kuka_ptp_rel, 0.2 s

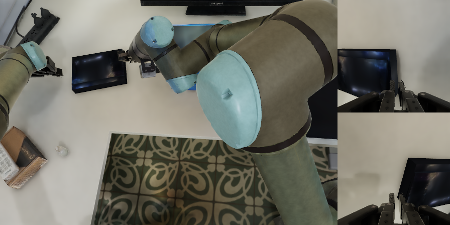R joints 109 -55 104 -172 -80 26, 628 98 66, 45 34 -83, -3 93 37, 10. L joints 95 -54 90 -129 -120 16, 672 360 73, 8 -49 -87, 21 86 -46, 8. Camera 12 12 902, 42 3 -91, -27 -95 -16

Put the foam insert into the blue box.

R: PTP_REL {A1 0.09, A2 0.43, A3 -0.10, A4 -0.34, A5 -0.05, A6 0.08}
R: GRIP(9.9)
L: PTP_REL {A1 -0.08, A2 0.27, A3 0.20, A4 -0.51, A5 0.00, A6 -0.09}
L: GRIP(8.1)
